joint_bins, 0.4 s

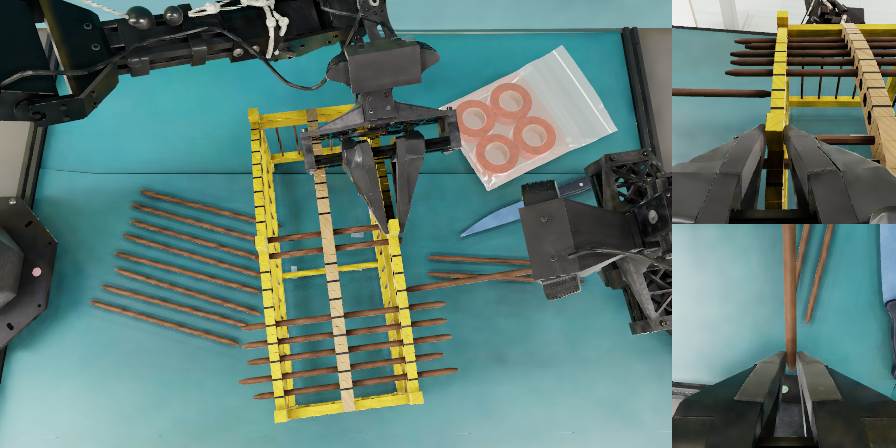R joints 5 -25 40 -1 76 -4, -11 -250 178, 3 1 -100, 99 15 3, 5. L joints 25 41 -22 -68 99 114, 23 -47 190, -94 -15 -31, -15 99 -2, 9. Camera -135 6 694, 29 1 -96, 0 -100 -1

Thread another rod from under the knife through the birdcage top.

129 123 132 127 129 128 0 128 127 130 128 128 129 0
